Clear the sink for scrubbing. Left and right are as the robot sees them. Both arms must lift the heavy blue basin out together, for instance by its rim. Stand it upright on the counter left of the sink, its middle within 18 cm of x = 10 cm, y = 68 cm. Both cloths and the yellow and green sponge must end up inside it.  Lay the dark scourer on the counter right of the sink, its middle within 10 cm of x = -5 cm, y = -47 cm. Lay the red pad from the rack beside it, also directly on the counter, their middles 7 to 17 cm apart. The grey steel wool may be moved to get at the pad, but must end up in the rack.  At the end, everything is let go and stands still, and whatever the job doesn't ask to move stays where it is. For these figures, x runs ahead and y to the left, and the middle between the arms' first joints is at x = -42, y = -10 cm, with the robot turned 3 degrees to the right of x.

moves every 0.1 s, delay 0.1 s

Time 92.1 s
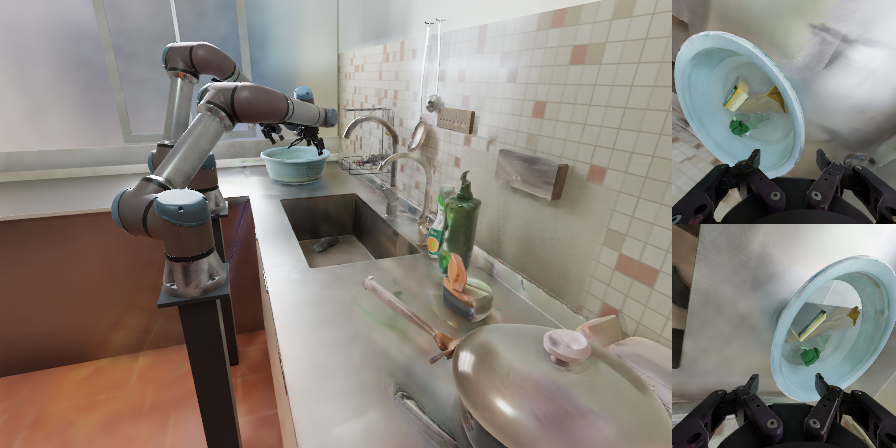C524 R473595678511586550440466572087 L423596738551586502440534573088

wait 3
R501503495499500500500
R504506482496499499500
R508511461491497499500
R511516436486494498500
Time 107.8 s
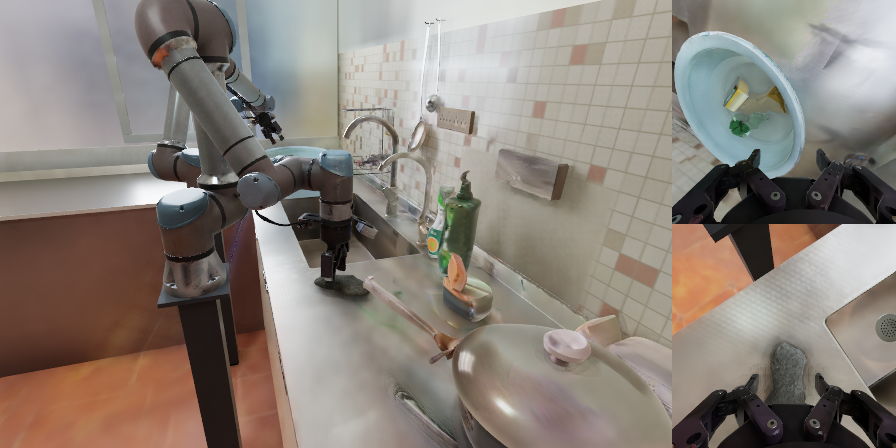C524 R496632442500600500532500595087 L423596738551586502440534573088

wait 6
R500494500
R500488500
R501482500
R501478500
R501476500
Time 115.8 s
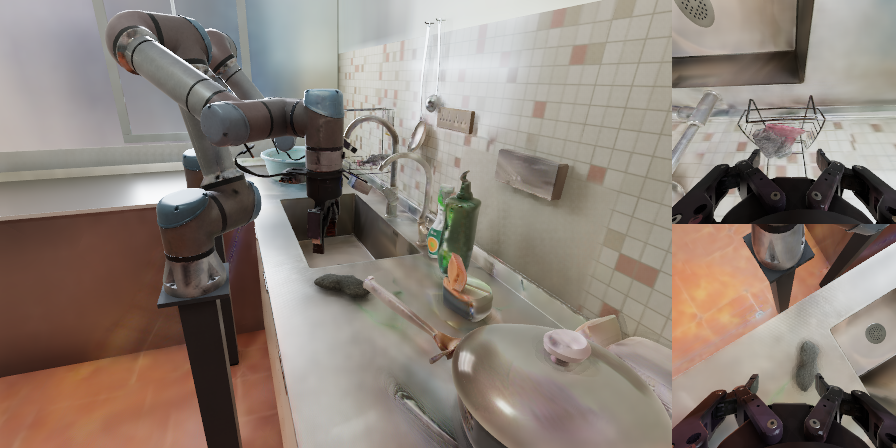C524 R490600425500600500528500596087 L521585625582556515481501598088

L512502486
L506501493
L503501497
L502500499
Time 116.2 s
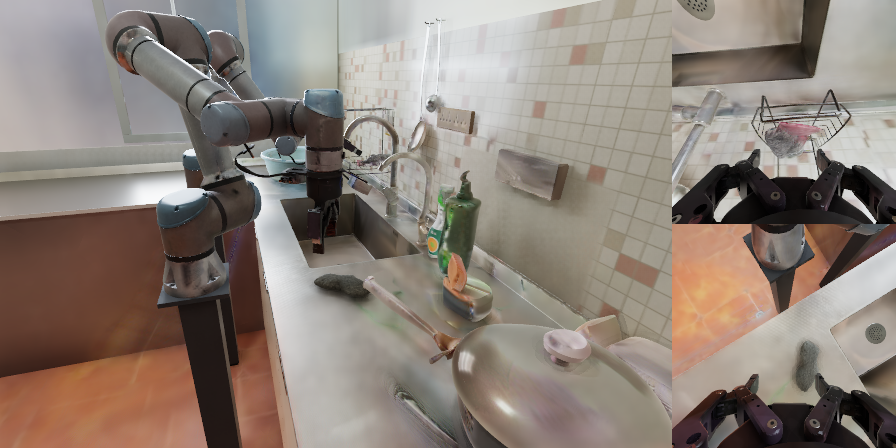C524 R490600425500600500528500596087 L524585622582555516482500598088

hold
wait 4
L505502501
L511504501
L516505501
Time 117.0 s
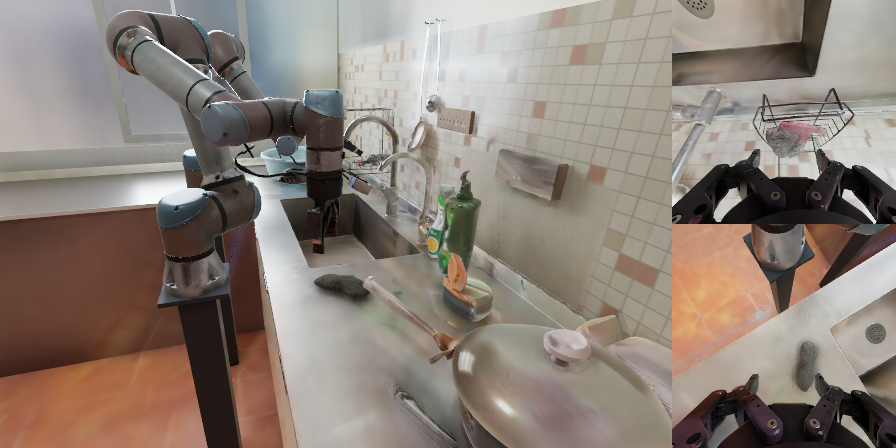C524 R490600425500600500528500596087 L525586621582554516482500598088

L520506501
L522507501
L523507501
L521507501
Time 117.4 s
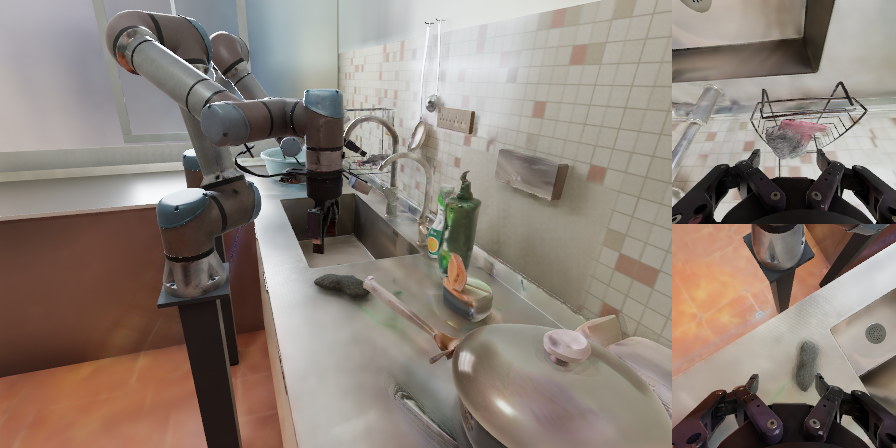C524 R490600425500600500528500596087 L530587622582554515482500598088

L521506503
L520506506
L520505507
L518505508
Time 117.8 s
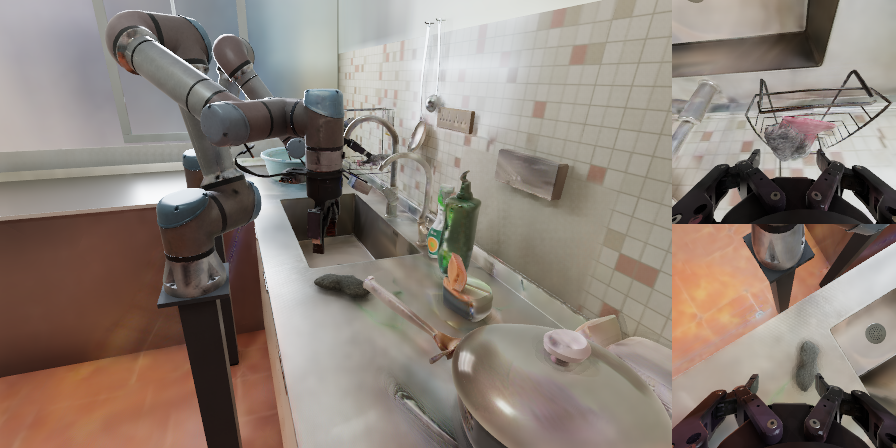C524 R490600425500600500528500596087 L535588622582554515482500598088

L512504510
L506504512
L502503513
L499503514
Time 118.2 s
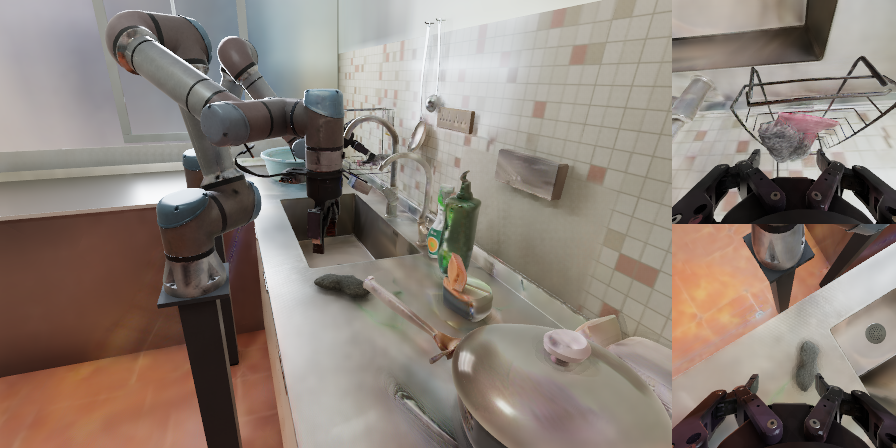C524 R490600425500600500528500596087 L538589625582555515482500598088

L497502513
L497502512
L497501510
L497501509
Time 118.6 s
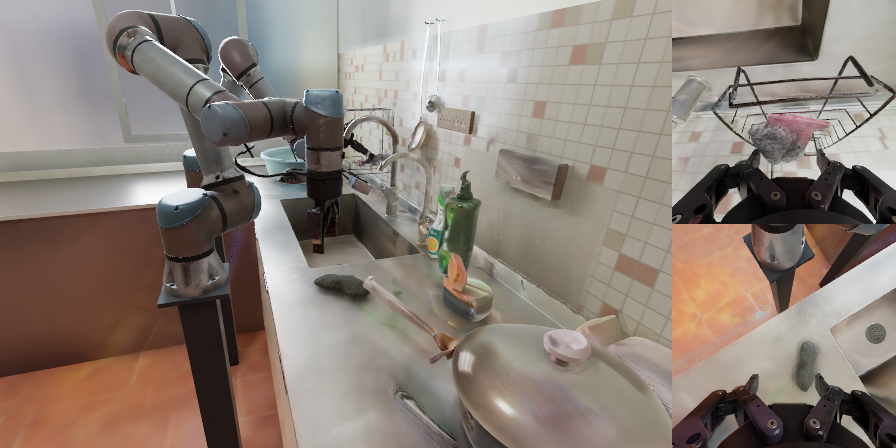C524 R490600425500600500528500596087 L537590628582555515482500598088

L497501509
L498500508
L498500508
L498500507
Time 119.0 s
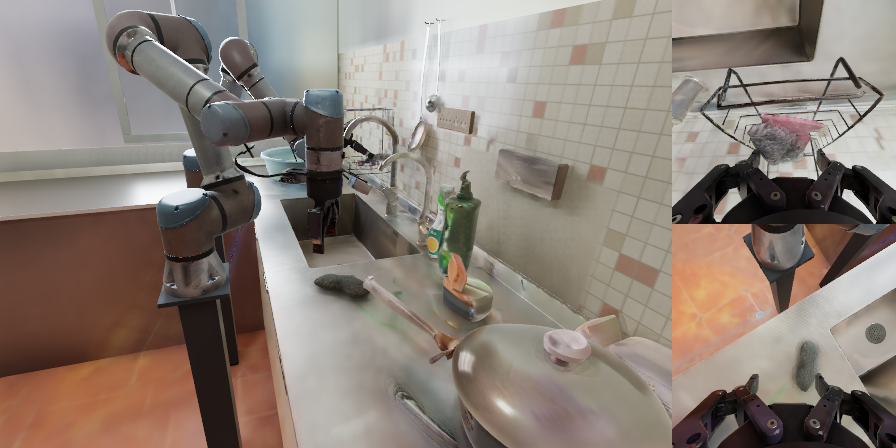C524 R490600425500600500528500596087 L537590630582555515482500598088

L498500506
L498500506
L498500505
L498500505
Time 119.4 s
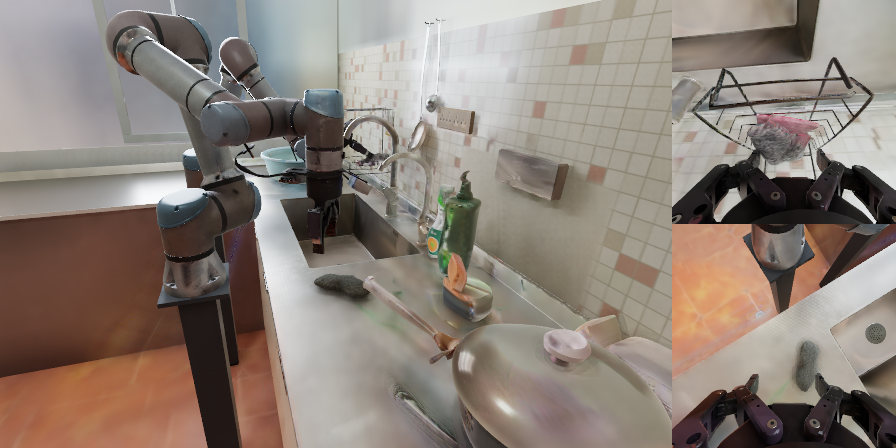C524 R490600425500600500528500596087 L536590631582555515482500598088

L499501505
L499501505
L499501504
L499500504
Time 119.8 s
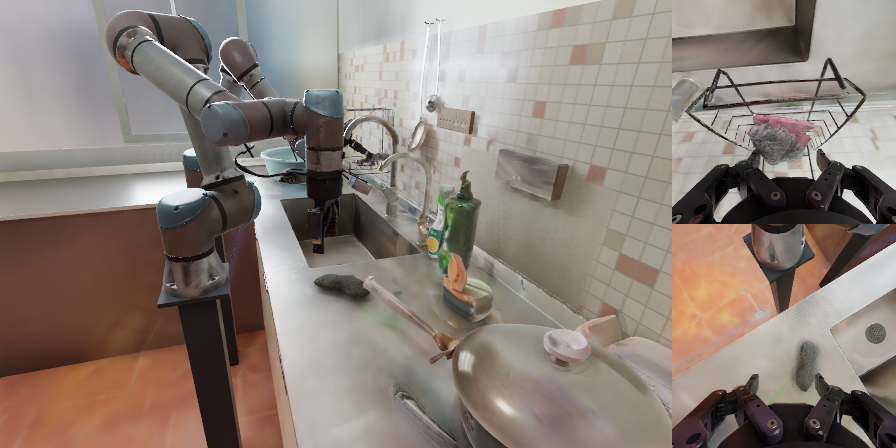C524 R490600425500600500528500596087 L536590632582555515482500598088

L498500504
L498500504
L498500505
L498500505
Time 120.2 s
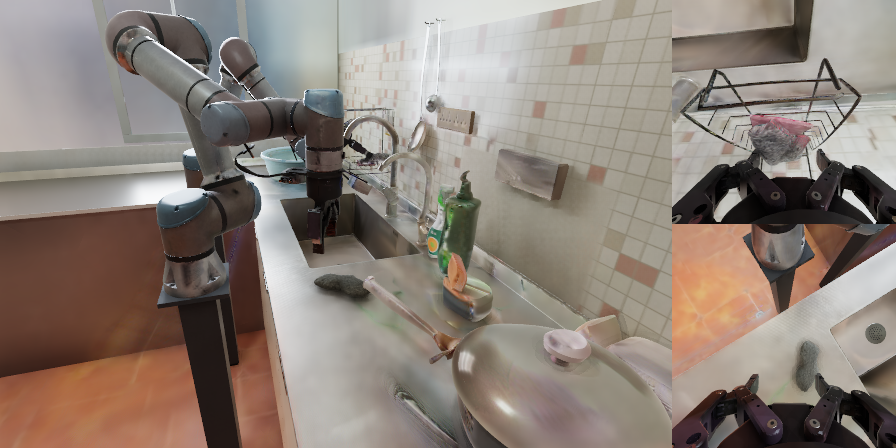C524 R490600425500600500528500596087 L536590633582555515482500598088

L499500504
L499500503
hold
hold
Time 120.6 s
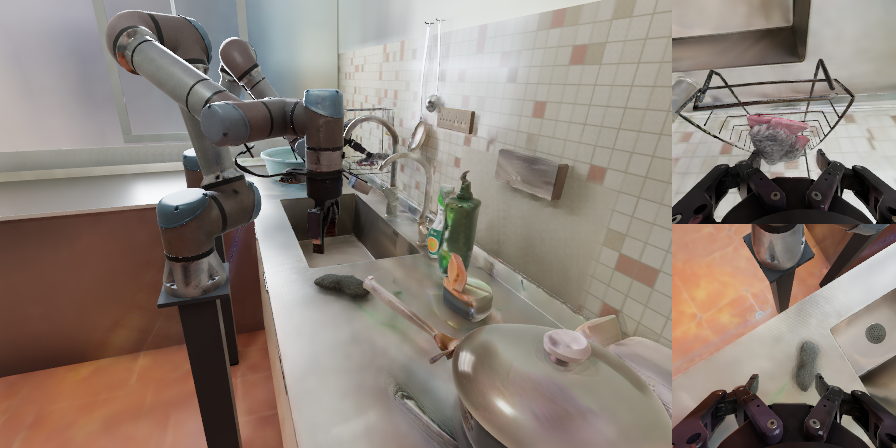C524 R490600425500600500528500596087 L536590634582555515482500598088

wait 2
L497500495500501501500
L495500490500502502500
L493500486501503502500
L491500483501504503500
L492500485501504502500
L491502488501505503500
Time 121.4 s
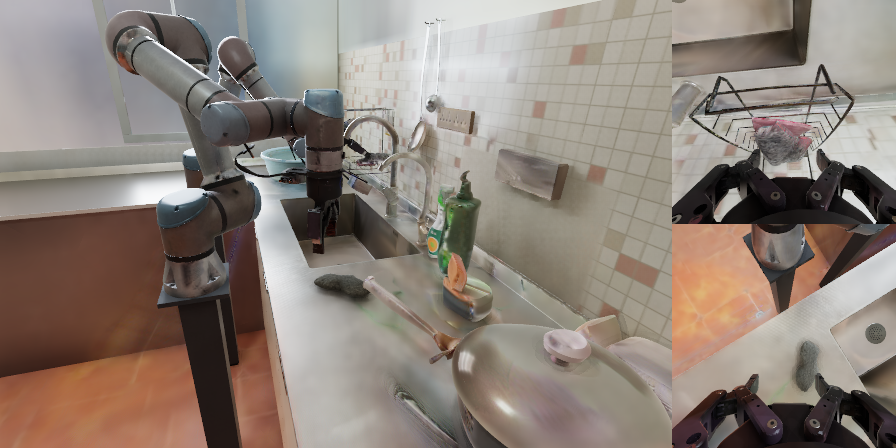C524 R490600425500600500528500596087 L534590631582556514484499599088

L491504490501505504500
L490506492502506505500
L490507494502506505500
L490507495502506505500
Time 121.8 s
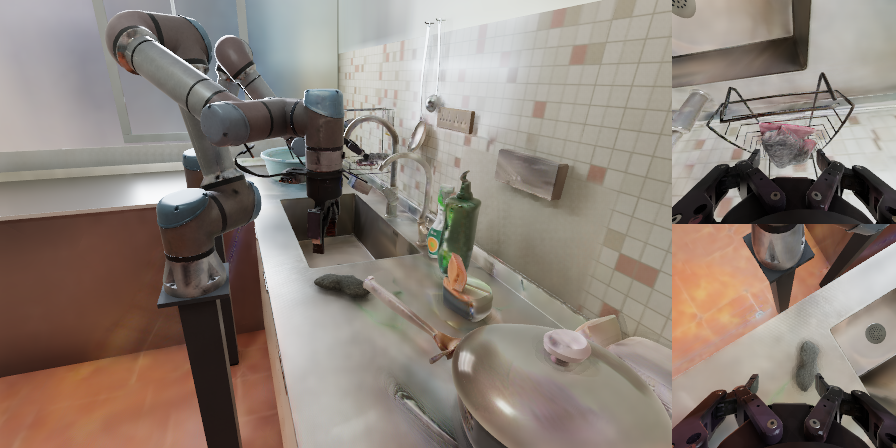C524 R490600425500600500528500596087 L532591629580558511489497599088

L491506496502506504500
L492505497501505504500
L494505498501504503500
L496505498
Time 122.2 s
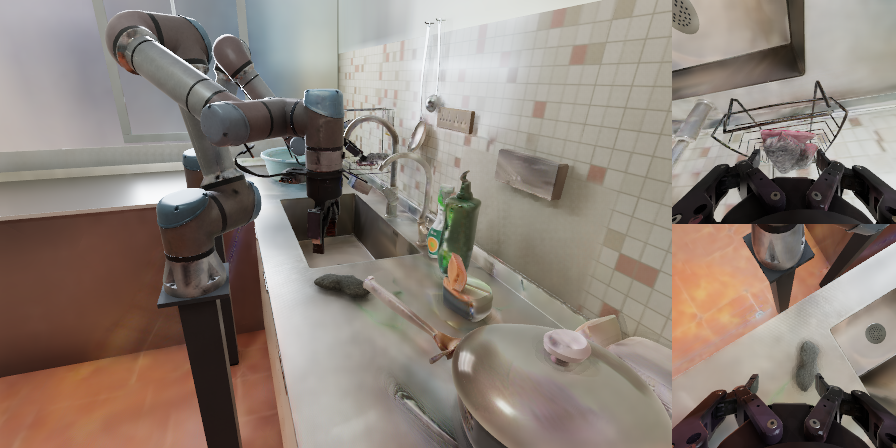C524 R490600425500600500528500596087 L530593628579561508493495600088

L498506499
L499506499
L500506499
L500507499
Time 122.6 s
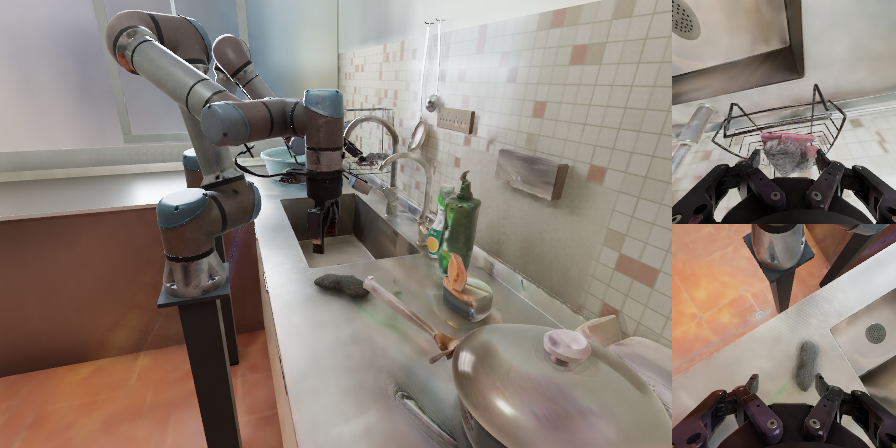C524 R490600425500600500528500596087 L530594628578562508495495600088

L500506500
L500506500
L500505500
L500505500
